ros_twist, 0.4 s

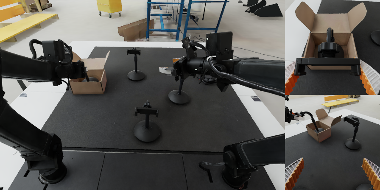R 321 -95 264, 60 73 -32, 77 -64 -1, 89. L 400 315 193, 88 6 -48, 7 -100 -1, 73. Camera -207 -4 561, 76 2 -65, 2 -100 0

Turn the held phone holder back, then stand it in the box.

right_twist: {linear: {x: 0.000, y: 0.000, z: 0.000}, angular: {x: 0.00, y: 0.00, z: 0.00}}
right_gripper: {position: 0.090}
left_twist: {linear: {x: 0.024, y: 0.001, z: 0.005}, angular: {x: -0.02, y: 0.12, z: 0.00}}
left_gripper: {position: 0.058}
